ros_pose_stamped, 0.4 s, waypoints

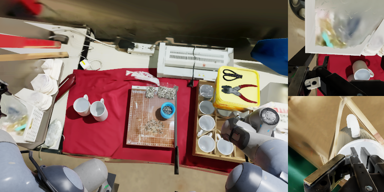R 452 -413 77, 12 -8 -99, 57 82 1, 15. L 219 622 350, 0 0 -100, 97 25 0, 88. Camera 70 6 1212, 35 9 -93, 25 -97 0
right_pose: {position: {x: 0.4517, y: -0.4134, z: 0.0771}, orientation: {x: 0.300, y: 0.951, z: -0.018, w: 0.068}}
right_gripper: {position: 0.0148}
left_pose: {position: {x: 0.2189, y: 0.6218, z: 0.3496}, orientation: {x: 0.613, y: 0.790, z: -0.002, w: 0.000}}
left_gripper: {position: 0.0880}

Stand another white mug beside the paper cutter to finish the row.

right_pose: {position: {x: 0.4580, y: -0.4166, z: 0.0781}, orientation: {x: 0.300, y: 0.952, z: -0.020, w: 0.066}}
right_gripper: {position: 0.0547}
left_pose: {position: {x: 0.2189, y: 0.6216, z: 0.3496}, orientation: {x: 0.613, y: 0.790, z: -0.001, w: 0.000}}
